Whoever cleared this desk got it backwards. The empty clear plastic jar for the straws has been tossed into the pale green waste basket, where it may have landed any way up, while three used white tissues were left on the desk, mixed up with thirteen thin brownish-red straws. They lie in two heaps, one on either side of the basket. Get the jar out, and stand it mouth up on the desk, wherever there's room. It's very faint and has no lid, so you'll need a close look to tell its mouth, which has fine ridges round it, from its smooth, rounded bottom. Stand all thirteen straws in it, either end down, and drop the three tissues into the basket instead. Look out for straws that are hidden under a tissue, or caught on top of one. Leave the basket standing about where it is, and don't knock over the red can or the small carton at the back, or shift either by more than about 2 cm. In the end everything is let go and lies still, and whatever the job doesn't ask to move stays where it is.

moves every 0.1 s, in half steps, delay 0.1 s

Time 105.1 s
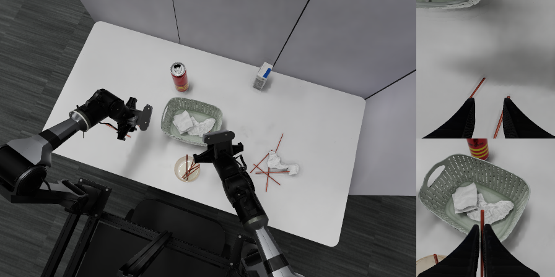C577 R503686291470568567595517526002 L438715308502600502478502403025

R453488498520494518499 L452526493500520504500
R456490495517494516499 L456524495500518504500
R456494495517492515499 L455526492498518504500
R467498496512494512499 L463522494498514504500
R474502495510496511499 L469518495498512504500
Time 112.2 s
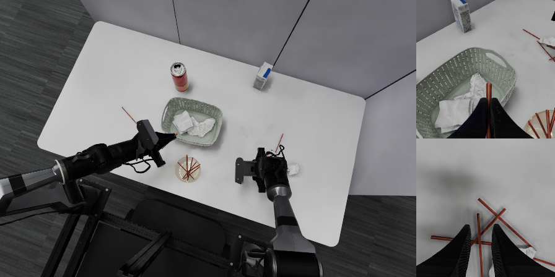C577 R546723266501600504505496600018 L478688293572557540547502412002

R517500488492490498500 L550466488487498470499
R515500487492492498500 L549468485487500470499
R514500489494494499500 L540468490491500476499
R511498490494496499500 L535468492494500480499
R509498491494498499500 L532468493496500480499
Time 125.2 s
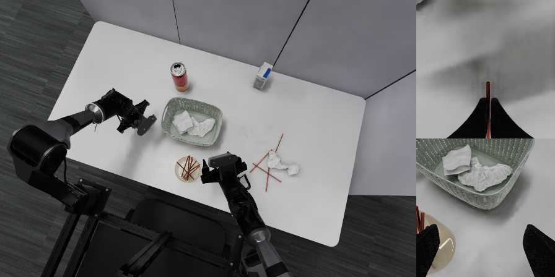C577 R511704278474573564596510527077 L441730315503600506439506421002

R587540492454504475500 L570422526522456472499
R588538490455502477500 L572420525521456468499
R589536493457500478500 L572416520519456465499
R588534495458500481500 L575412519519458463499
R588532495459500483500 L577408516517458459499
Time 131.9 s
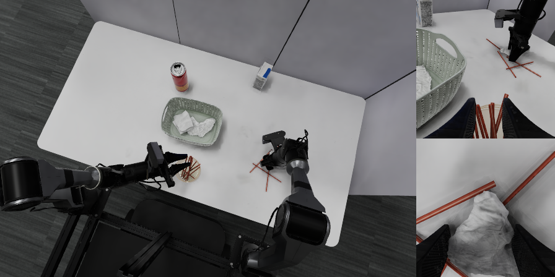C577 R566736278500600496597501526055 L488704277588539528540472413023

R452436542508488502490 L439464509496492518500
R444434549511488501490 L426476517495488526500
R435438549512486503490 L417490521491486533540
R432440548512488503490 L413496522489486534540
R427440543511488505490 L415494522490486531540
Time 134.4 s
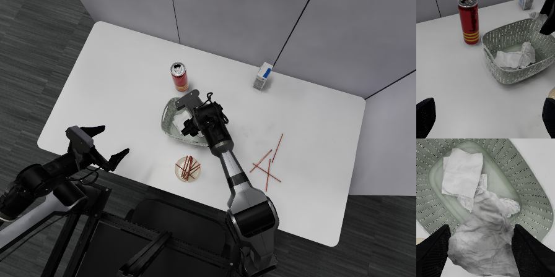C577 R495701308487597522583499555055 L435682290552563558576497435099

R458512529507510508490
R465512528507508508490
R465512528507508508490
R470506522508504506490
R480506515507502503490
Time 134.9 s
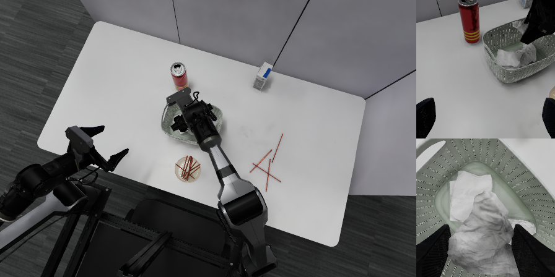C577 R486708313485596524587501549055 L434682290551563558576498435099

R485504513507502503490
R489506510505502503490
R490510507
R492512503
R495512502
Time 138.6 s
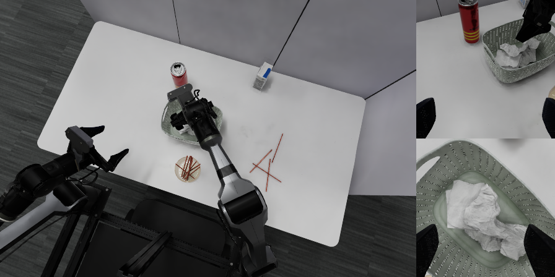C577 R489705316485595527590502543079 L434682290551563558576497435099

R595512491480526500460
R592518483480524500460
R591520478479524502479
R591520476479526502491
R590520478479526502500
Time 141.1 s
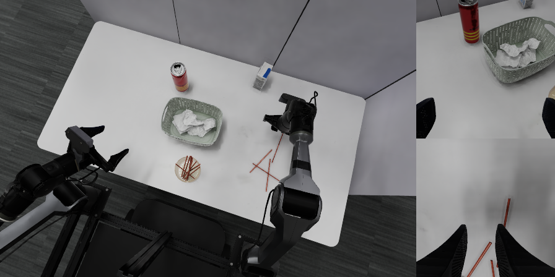C577 R569719306500600504594502465025 L434682290551563558576497435099

R524530480491508500500
R524530482492508503500
R522530481492508503500
R519528482493506501500
R519526482493506501500
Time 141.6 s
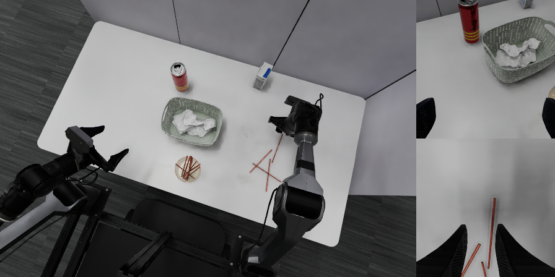C577 R573721304500600502592501461025 L434682290551563558576497435099

R517528482493506501500
R515526483492506503500
R511526485492504503500
R507524485493502501500
R504520486495502502500
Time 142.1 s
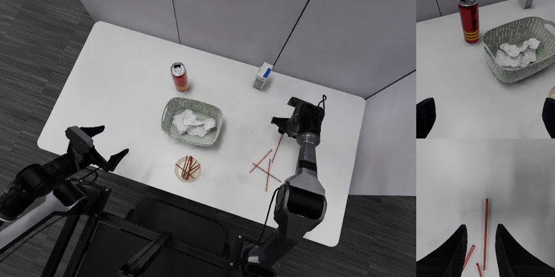C577 R575722303500600502591500459025 L434682290551563558576497435099

R503520488495502502500
R503518488495502502500
R502516490
R502512492
R502508496
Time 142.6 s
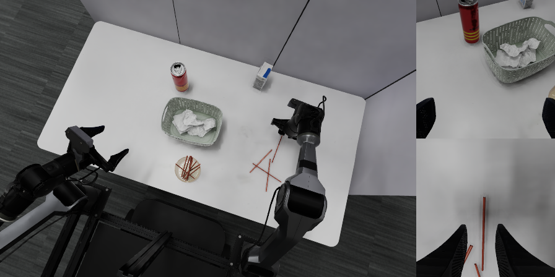C577 R575723302500600500591500458025 L434682290551563558576497435099

hold
hold
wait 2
R498510499
R499520497497502501500
R498538495495502502500
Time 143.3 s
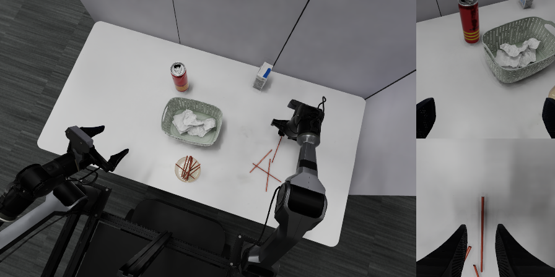C577 R576725302500600499591500458025 L434682290551563558576497435099

R496552494495504502500
R498554495495504502500
R500550496
R499540497
R499532497
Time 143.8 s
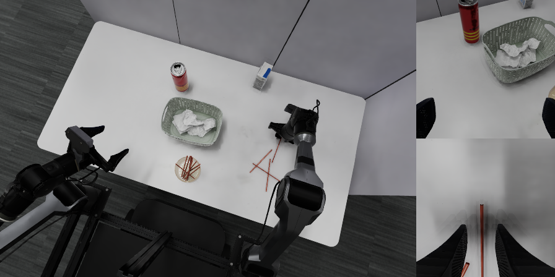C577 R575734301498600496590500456025 L434682290551563558576497435099

R500522500
R500516500
R500512500500500500491
R500512500500500500491
R501512498500500500488
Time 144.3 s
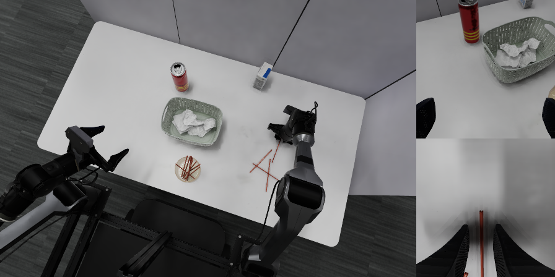C577 R575737301499600496590500456021 L434682290551563558576497435099

R500512496497500501492
R498512495497500501494
R498512495
R496512494497500501495
R496512494
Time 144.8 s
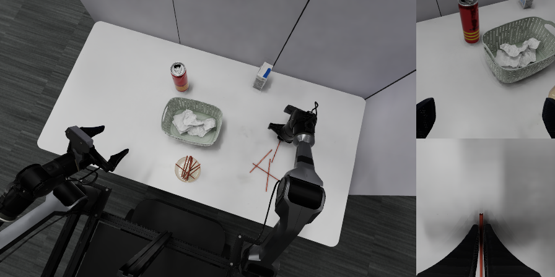C577 R576737301499600498590500456003 L434682290551563558576497435099

R496512494
R496512494
R495500496
R494488495
R480468500500496500499
R468448503504494500499
R452430509512490499499
R436418515516486499499
R426420517521484498499
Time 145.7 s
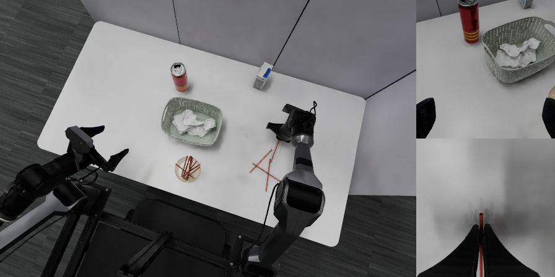C577 R572732301500600500591500458002 L434682290551563558576497435099

R423424515522484499499
R422426512524486500499
R422426512526486501499
R421426510526486501499
R420426507527486504499
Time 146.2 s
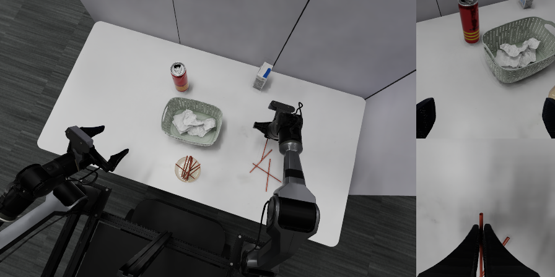C577 R559721302500599512595503468002 L434682290551563558576497435099

R420426503527486504499
R419426498527486504499
R419426494527484504499
R420428492526484505499
R420430487528484506499
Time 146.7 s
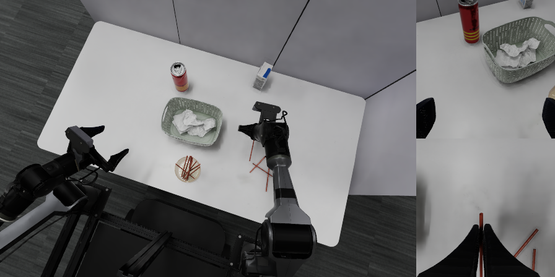C577 R544709301498597526597508479002 L434682290551563558576497435099

R422430484528484506499
R419432480530484507499
R419432480531484510499
R417436479533484511499
R414438480534482511499
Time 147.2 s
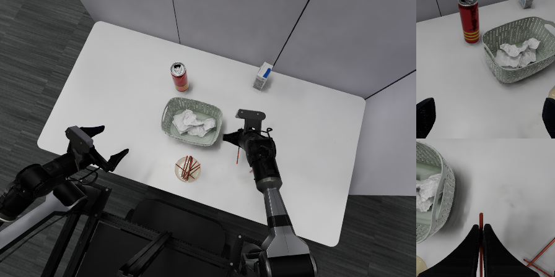C577 R531700297492592539599513491002 L434682290551563558576497435099

R412440481538482513499
R411442483540482514499
R409444487543482516499
R408446490545480516499
R407446492549480518499
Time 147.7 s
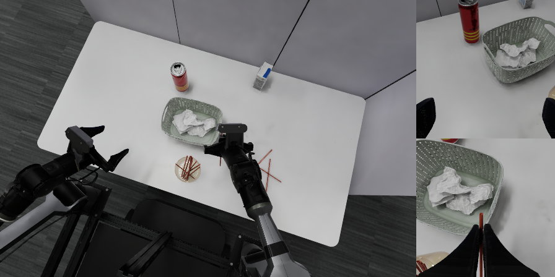C577 R513692293478579558597521508002 L434682290551563558576497435099

R411448492548480520499
R436456495537486515499
R444458496534486513499
R450458494529488513499
R449460492529486513499
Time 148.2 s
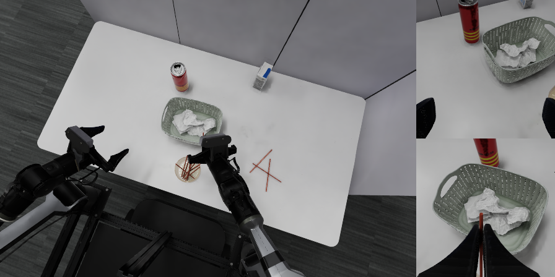C577 R499688291465561571594526524002 L434682290551563558576497435099

R460462495524490511499
R466464493522490510499
R470466493518492508499
R473468492516492508499
R475468493516492508499
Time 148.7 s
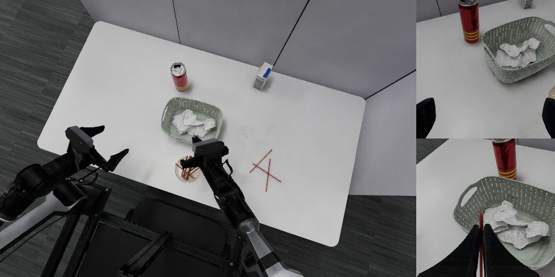C577 R492686290458551575590528532002 L434682290551563558576497435099

R477470494515494507499
R477470492515494507499
R477470492515494507499
R483474494512494508499
R486476496509496504499
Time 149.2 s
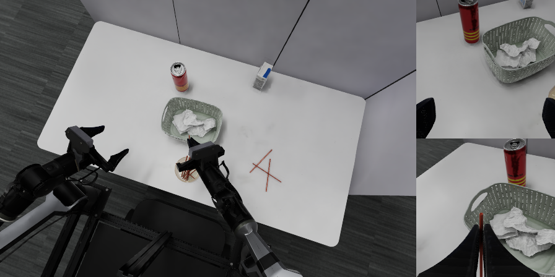C577 R489684288454545577588529537002 L434682290551563558576497435099

R490476498506498505499
R493478497506498501499
R495480497505498503499
R494480499505498503499
R494480499505498503499
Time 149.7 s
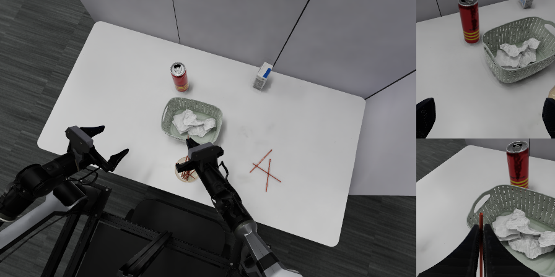C577 R488683288453544577588529537002 L434682290551563558576497435099

R496482500
R496486500
R497490501
R499494502
R499496502
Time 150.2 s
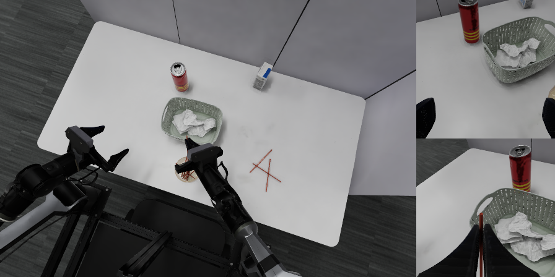C577 R487682288452542577587529539002 L434682290551563558576497435099

hold
hold
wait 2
R499514497
R495526496
R492554488500496500499
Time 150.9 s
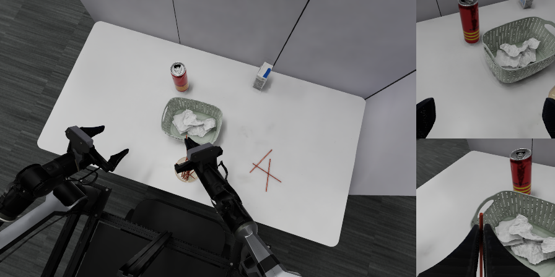C577 R487680288451540578587529539002 L434682290551563558576497435099

R492584479496496498499
R494600471495494497499
R494600464495494497499
R498590462496494498499
R500584458496494498499
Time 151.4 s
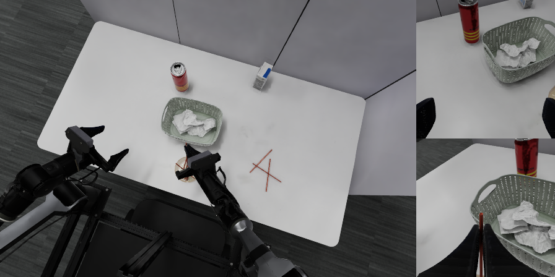C577 R486693284449539577586530542002 L434682290551563558576497435099

R503572460496494498499
R504562462497494497499
R504548471
R503538475
R501528483495498497523
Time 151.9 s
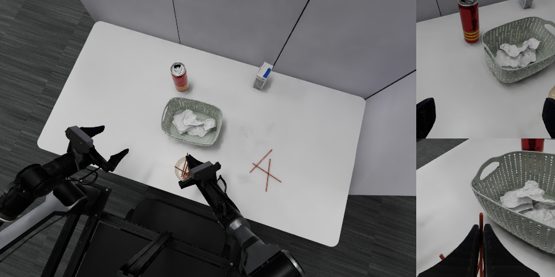C577 R486703278447538575584530545002 L434682290551563558576497435099

R504524486495498497523
R504522491495500497516
R504522491495500496500
R509508486495500496500
R513496482494500495500
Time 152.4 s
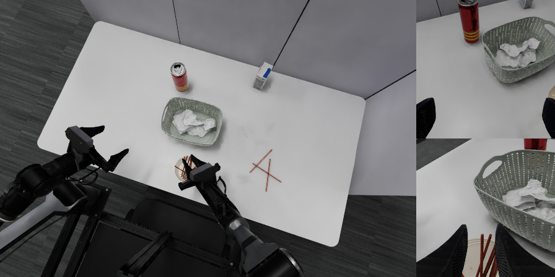C577 R486703277446538575584530546024 L434682290551563558576497435099

R533482482491502487500
R549474485489504477500
R563496498484506464500
R571518513482506454500
R576534522477504450500
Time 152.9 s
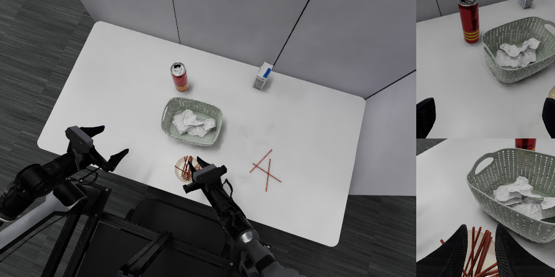C577 R492700275452548574587522543024 L434682290551563558576497435099

R578540523474504451500
R580540517473500453500
R581540511471496453500
R583542505467496456500
R586544500465492455500
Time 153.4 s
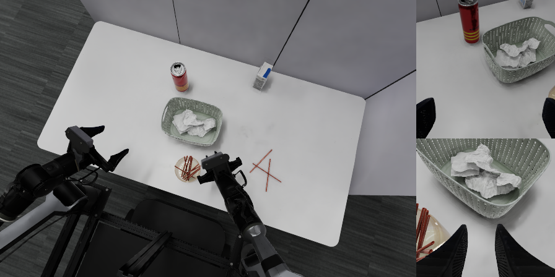C577 R506705280470568567592502540024 L434682290551563558576497435099

R587544494463486456500
R586542489461486460500
R585540484459482464500
R584540479459480465500
R584540475457476469500
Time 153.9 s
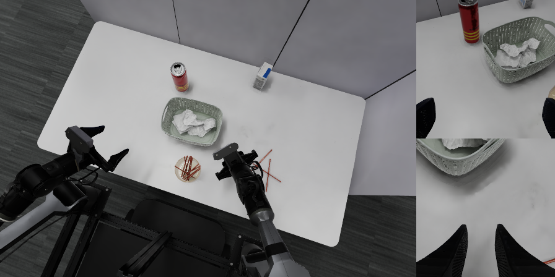C577 R524712280488588546585485550024 L434682290551563558576497435099

R585538473458476472500
R587536470456472475500
R584534466456470480500
R558526470466478487500
R549524470471480491500
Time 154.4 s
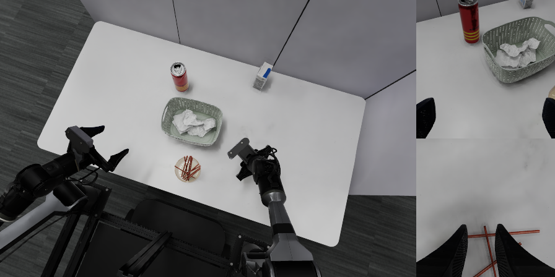C577 R540718277498598522573486567024 L434682290551563558576497435099

R544522472472482494500
R546520473472482494500
R533516476478486496500
R529514476479488497500
R523512478481488498500
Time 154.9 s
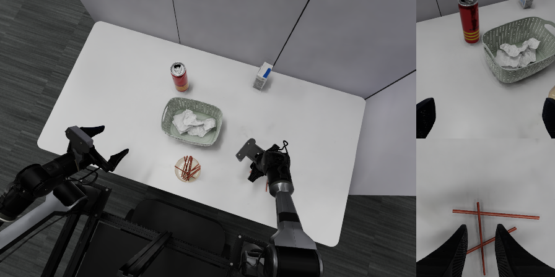C577 R547721274501599510565492575024 L434682290551563558576497435099

R523510478483490499500
R522510477483492499500
R518510480485492500500
R518510480484492501500
R518510480484492501500
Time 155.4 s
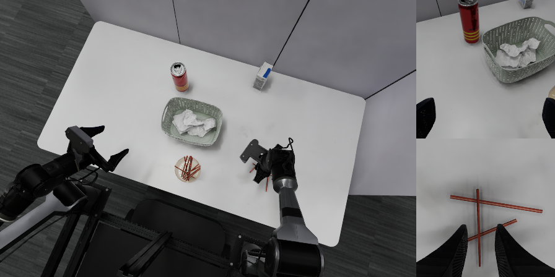C577 R552722272501600503560497580024 L434682290551563558576497435099

R514508480487494500500
R508506482488498501500
R505504485491498500500
R504504486491500500500
R502506486491500500500
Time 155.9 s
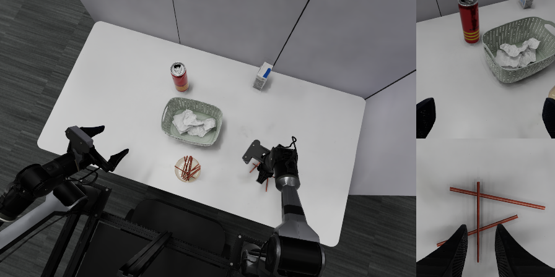C577 R553723272501600501558499581024 L434682290551563558576497435099

R502506486493500501500
R503504488493500501500
R502502492
R500502496
hold
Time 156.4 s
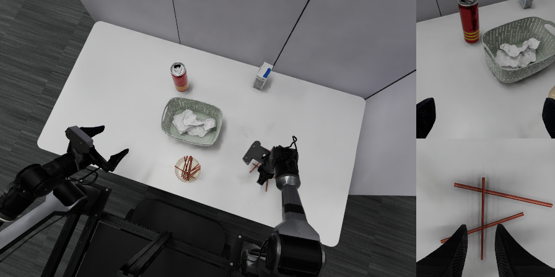C577 R554723270501600497558502581024 L434682290551563558576497435099

hold
hold
R501510503
R501522503
R501542503502504501500
R501556503
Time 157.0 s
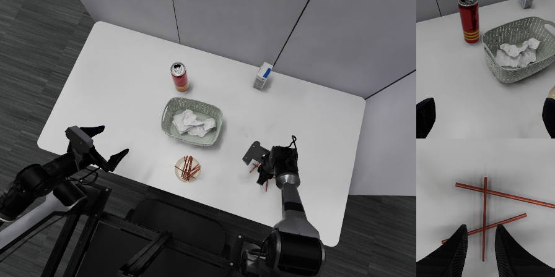C577 R554725270500600495558504581024 L434682290551563558576497435099

R500560500
R500556500
R499546502
R500538500
R498528499
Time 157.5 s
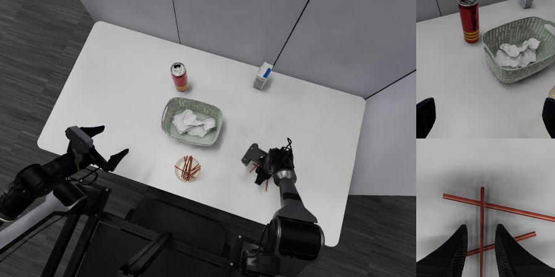C577 R554735270500600496558503581024 L434682290551563558576497435099

R499522497
R499514497501504498491
R499510497501504498491
R497510497500504500488
R496510494500502500493
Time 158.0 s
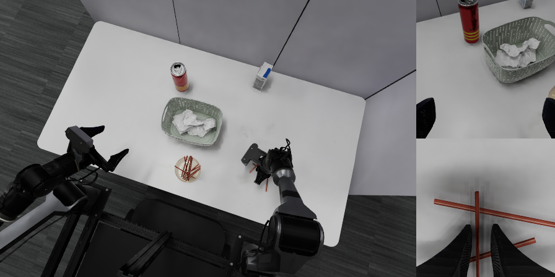C577 R554737271501600497559502581014 L434682290551563558576497435099

R495510491497502501495
R495510491
R494510489497500501494
R494510489
R494510489
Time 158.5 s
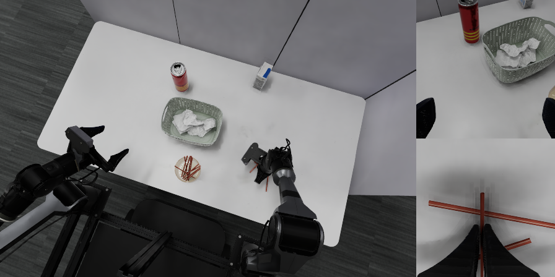C577 R554737272501600499559500581002 L434682290551563558576497435099

R495510487
R495500487
R495488487
R485468495502500501499
R474446499506500501499
R458430514515498500499
R445428523522498501499
R435430525525498503499
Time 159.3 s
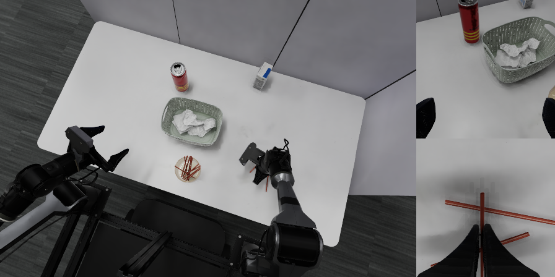C577 R552732271502600500558499581002 L434682290551563558576497435099

R432434524527498504499
R429434520528498506499
R428434517529498509499
R428434517530498512499
R426432517532498512499
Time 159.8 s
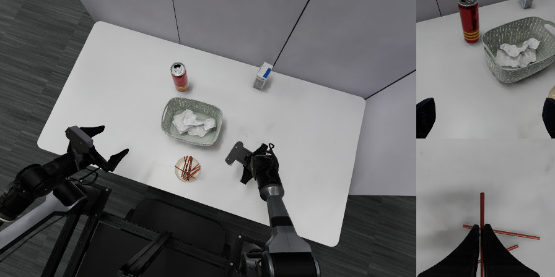C577 R538719275500599516555486582002 L434682290551563558576497435099

R424432516531498514499
R423432513531500514499
R422434512531502519499
R422434512532502521499
R422436512531502523499
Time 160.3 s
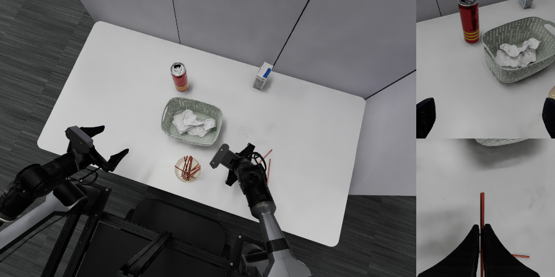C577 R524709276492594533555477580002 L434682290551563558576497435099

R419436513532504526499
R416438514530506529499
R415438516529508533499
R415440518527508537499
R415442518526510539499
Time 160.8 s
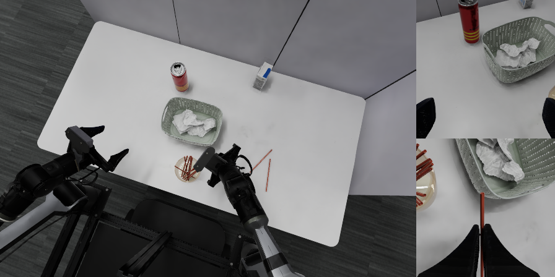C577 R508700278479585548560472575002 L434682290551563558576497435099

R412444519525510542499
R410444518523512546499
R409448520519512549499
R412454519518512548499
R439466514513508535499
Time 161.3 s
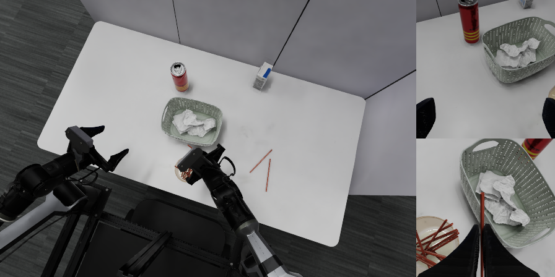C577 R491692281463571560571481567002 L434682290551563558576497435099

R445472510509506533499
R449474510508504530499
R449474510506504529499
R462476507506504525499
R467476505505504522499
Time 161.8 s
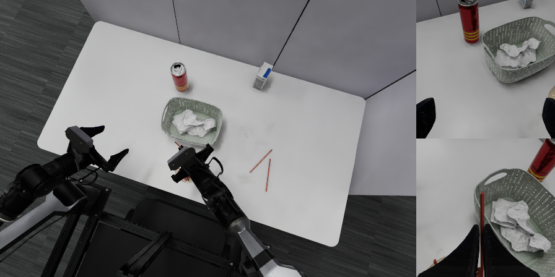C577 R481690283453561564577492564002 L434682290551563558576497435099

R470476504504504520499
R472478504504502520499
R474480503505502518499
R476478504506502516499
R477478503504500515499
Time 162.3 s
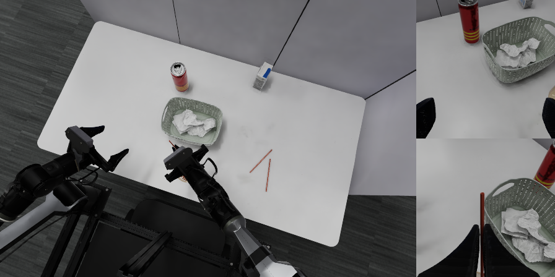C577 R477688283449556565578499562002 L434682290551563558576497435099

R477478503504500515499
R481480502506500511499
R486480502507500510499
R490480502506498505499
R492482503506498505499
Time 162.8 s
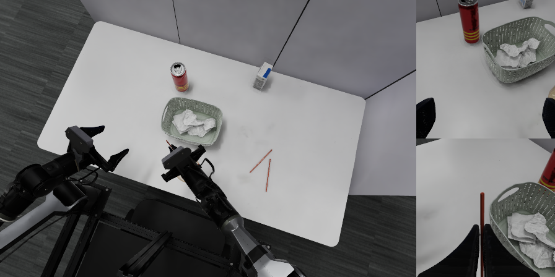C577 R474688283447553566579504561002 L434682290551563558576497435099

R493484501505500504499
R493484501505500504499
R495486502505500504499
R497486503
R499490502
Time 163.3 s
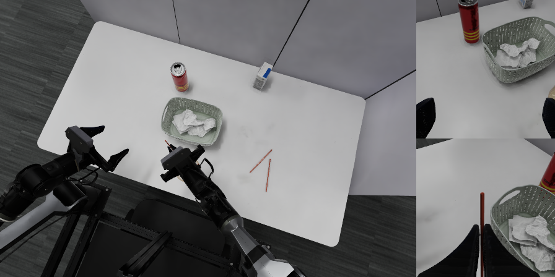C577 R474687283446552566579504561002 L434682290551563558576497435099

R499492502
R500494500
R500494500
R500494500
R500496500
R500496500
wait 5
R501512498
R502526496
R507552490
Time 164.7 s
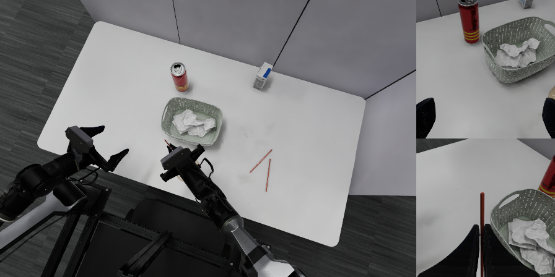C577 R473686284445550567579504561002 L434682290551563558576497435099

R512578484
R516594479
R521598474
R523588473
R524582472
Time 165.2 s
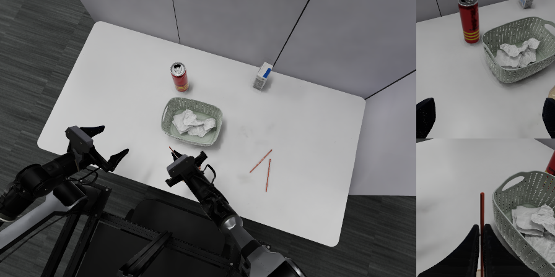C577 R475696280445549567578504562002 L434682290551563558576497435099

R523568473
R522558475
R520544481
R517536486
R512528492497502497523
